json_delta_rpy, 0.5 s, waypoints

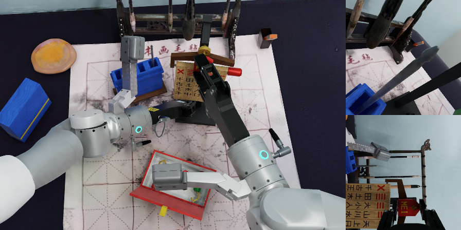R 488 -14 260, 94 34 0, 0 0 100, 39. L 544 -26 26, 39 -82 -41, -51 -57 64, 0. Camera 164 52 808, 41 -3 -91, -6 -100 0

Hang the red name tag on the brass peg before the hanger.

{"right": {"position": {"x": 5.9, "y": -2.4, "z": 0.0}, "rotation": {"roll": 0.0, "pitch": 0.0, "yaw": -0.1}, "grip": 0.00}, "left": {"position": {"x": -1.6, "y": 1.6, "z": -1.9}, "rotation": {"roll": 0.4, "pitch": 0.2, "yaw": 0.0}}}
